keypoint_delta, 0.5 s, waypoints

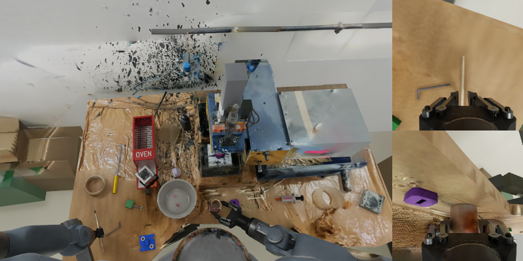R 88 1158 244, -72 47 51, -57 0 -82, 52. L -399 1171 133, -7 98 17, -93 0 -38, 17. Camera 1187, 0 88 47, 100 -1 0

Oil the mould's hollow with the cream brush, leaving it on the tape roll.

R500500500476500466524500534 L500507500504499501496499498
